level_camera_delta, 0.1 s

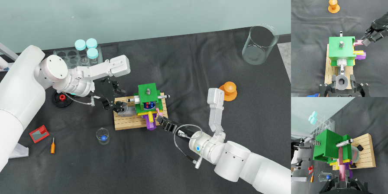R 52 968 401, -61 49 63, 69 71 12, 12. L -71 927 453, 62 77 13, 16 5 -99, 31. Camera 1083, 0 90 44, 100 0 0

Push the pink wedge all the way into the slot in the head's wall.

R500500500500500500488 L503506502499500501486
